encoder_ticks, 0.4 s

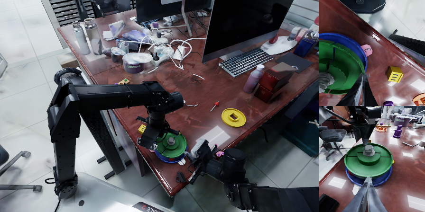R joints 23 92 21 44 -42 -20, 264 -58 41, 32 88 -35, 94 -34 0, 0. L joints -38 109 88 -67 -2 146, 293 78 53, 1 1 -100, 7 100 1, 3. Camera -43 -61 654, 61 24 -75, 36 -93 0
2314,3098,2292,2545,1567,1816,0,1611,3288,3052,1287,2023,3709,3

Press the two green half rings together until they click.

2317,3100,2296,2545,1569,1821,0,1597,3295,3058,1300,2066,3699,0
